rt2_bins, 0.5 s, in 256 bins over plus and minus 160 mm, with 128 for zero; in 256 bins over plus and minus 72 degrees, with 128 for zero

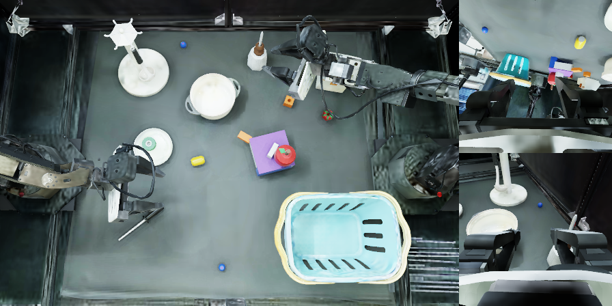R 246 -97 154, 38 83 -40, 91 -40 4, 36. L -51 150 143, -7 -83 -55, 97 7 -23, 61. Camera -120 0 850, 21 0 -98, 0 -100 0

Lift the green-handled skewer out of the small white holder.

0 158 116 124 132 128 121 102 128 128 128 128 128 128 0
